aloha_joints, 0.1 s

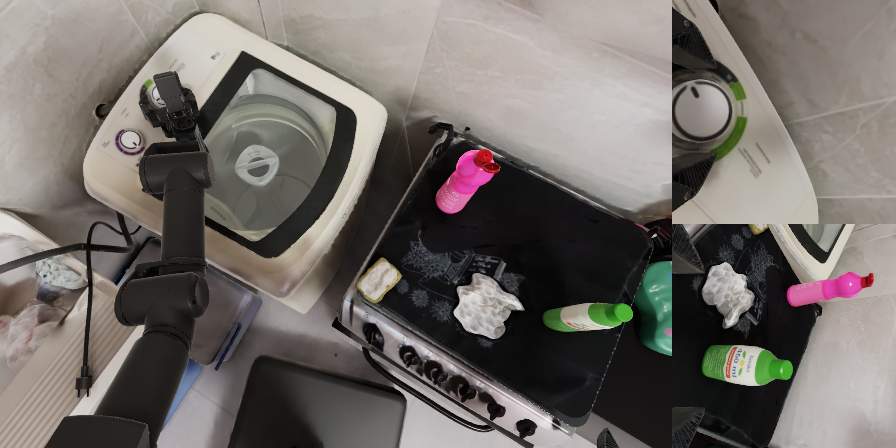R joints 32 -24 -80 -153 -19 73 79, 268 -445 246, 77 29 -57, 36 -93 1, 108. L joints -50 12 20 -41 -8 25 23, 683 594 43, 60 69 -41, 67 -71 -22, 78. Camera 246 20 899, 27 8 -96, 28 -96 0
[-0.873, 0.203, 0.341, -0.714, -0.147, 0.438, 0.407, 0.72, 0.551, -0.412, -1.393, -2.669, -0.326, 1.282, 1.372, 1.00]

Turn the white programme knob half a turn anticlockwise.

[-0.871, 0.202, 0.341, -0.722, -0.148, 0.444, 0.407, 0.72, 0.551, -0.412, -1.393, -2.669, -0.326, 1.282, 1.372, 1.00]
